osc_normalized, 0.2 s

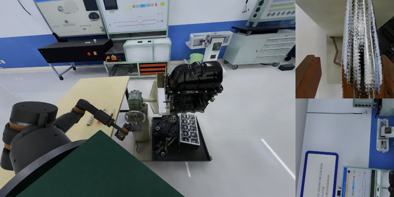R 105 -494 620, 99 1 15, 15 -1 -99, 72. L 397 438 -163, 38 26 -89, 54 -84 -2, 29. Base. Head 35 43. Camera 92 32 625, 59 46 -66, 57 -82 -6

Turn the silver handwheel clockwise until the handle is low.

[0.000, 0.000, 0.000, 0.000, 0.000, 0.000, -1.00, 0.012, 0.003, -0.013, 0.024, 0.011, 0.020, 0.23, 0.000, 0.000, 0.002, 0.000, 0.000]
